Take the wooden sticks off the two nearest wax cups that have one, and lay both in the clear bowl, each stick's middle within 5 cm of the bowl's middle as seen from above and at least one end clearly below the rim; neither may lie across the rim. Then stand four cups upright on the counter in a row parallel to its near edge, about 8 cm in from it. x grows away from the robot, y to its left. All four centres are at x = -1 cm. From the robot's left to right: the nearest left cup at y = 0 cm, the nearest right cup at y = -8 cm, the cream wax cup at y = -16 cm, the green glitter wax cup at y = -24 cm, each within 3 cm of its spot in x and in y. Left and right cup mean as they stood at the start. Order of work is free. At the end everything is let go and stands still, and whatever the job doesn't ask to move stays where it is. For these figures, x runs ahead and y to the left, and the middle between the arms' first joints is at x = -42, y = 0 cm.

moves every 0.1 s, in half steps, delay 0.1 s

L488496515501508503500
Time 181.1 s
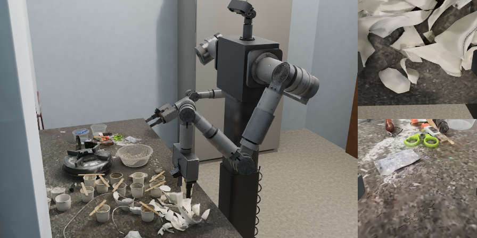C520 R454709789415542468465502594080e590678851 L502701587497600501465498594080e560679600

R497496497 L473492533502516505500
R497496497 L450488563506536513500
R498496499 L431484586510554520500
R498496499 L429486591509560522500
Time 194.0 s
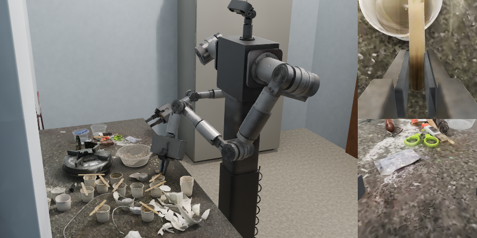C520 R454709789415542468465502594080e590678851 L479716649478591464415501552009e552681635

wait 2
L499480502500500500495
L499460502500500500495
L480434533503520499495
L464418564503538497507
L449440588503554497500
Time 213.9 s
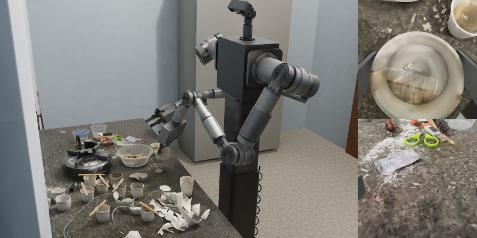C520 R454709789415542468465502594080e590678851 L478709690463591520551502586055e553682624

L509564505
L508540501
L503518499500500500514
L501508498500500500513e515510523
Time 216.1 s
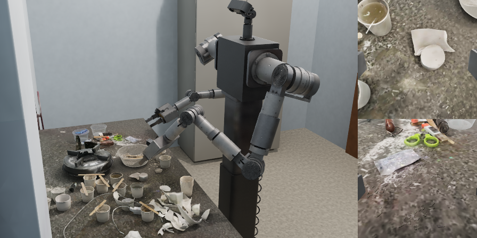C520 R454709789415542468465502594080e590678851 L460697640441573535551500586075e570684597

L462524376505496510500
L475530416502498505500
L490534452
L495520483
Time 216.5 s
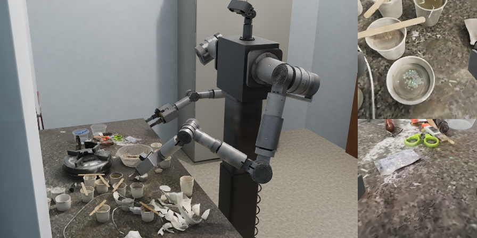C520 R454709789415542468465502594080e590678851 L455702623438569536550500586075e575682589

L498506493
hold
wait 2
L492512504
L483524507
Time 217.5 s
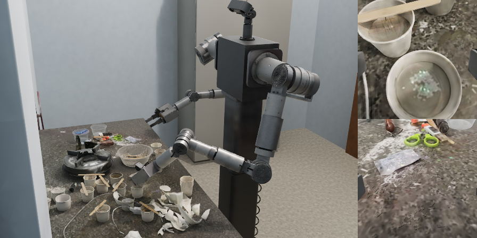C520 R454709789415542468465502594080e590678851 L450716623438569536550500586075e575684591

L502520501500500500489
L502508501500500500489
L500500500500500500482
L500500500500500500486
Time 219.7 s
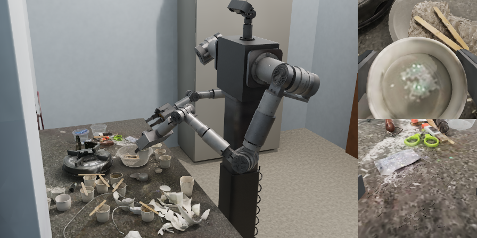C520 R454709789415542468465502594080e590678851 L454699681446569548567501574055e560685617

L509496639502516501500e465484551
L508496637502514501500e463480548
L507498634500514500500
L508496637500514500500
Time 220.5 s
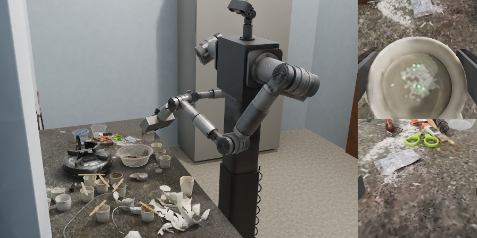C520 R454709789415542468465502594080e590678851 L458702740457569559581500559055e548677644

L505574563
L498584516
L501564503
L504542499
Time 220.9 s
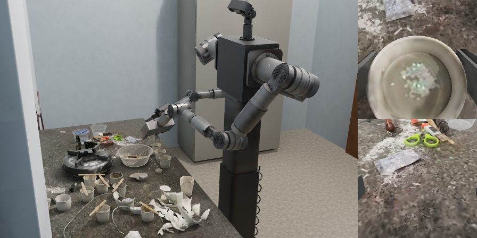C520 R454709789415542468465502594080e590678851 L458716748459569559582500557055e545674646

L502518501500500500514
L500504500500500500513
hold
hold
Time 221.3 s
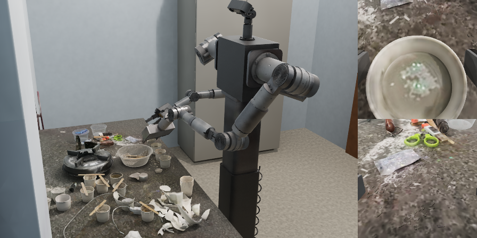C520 R454709789415542468465502594080e590678851 L458718749459569559582500557068e546675647

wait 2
L500484500
L500470500
L505434493
L509404486
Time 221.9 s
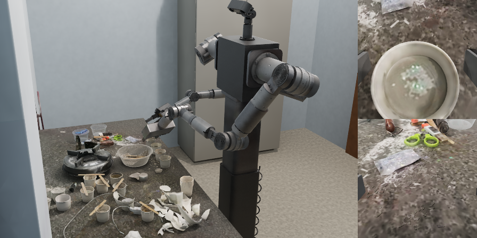C520 R454709789415542468465502594080e590678851 L459714748459569559582500557068e546675646

L528404459e508512477
L546418432e524528462
L561450414
L564470404
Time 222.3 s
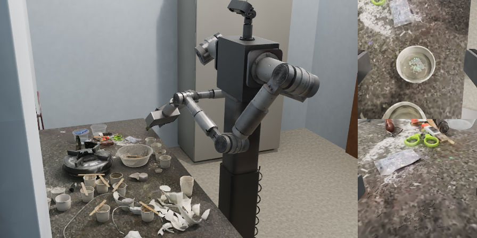C520 R454709789415542468465502594080e590678851 L467694736458569560583501556068e548678638

L565484402
L561486407e558540451
L543494433e550534480
L529496462
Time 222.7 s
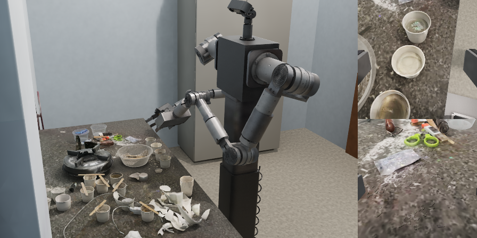C520 R454709789415542468465502594080e590678851 L479691719459569559582501557068e556684628

L515500482
L505500493
hold
hold
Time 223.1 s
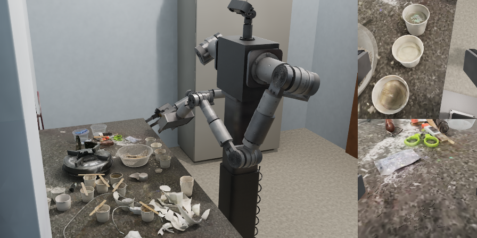C520 R454709789415542468465502594080e590678851 L481690716459569560582501557068e559686626

hold
hold
hold
hold
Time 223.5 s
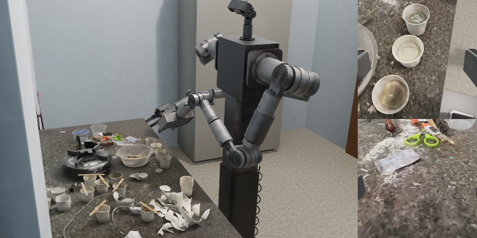C520 R454709789415542468465502594080e590678851 L481690716459569560582501557068e559686626

hold
hold
hold
hold
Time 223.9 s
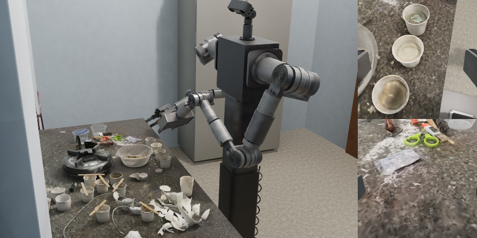C520 R454709789415542468465502594080e590678851 L481690716459569560582501557068e559686626

hold
hold
hold
hold
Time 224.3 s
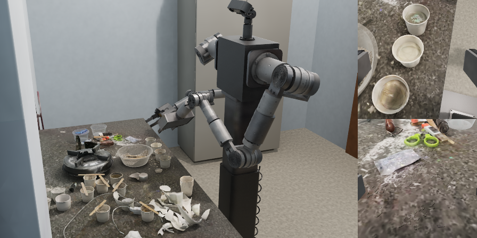C520 R454709789415542468465502594080e590678851 L481690716459569560582501557068e559686626

done
